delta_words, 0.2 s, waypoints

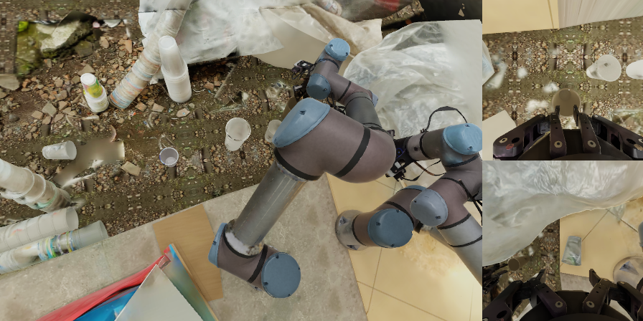R 595 791 270, -11 98 15, 27 17 -95, 88. L 418 950 573, 0 100 1, -98 0 -20, 30. Camera 1125, 16 95 28, 99 -16 0

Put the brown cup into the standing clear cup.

R close 1 L left 1 down 19 near 1 tipaway 0 open 1
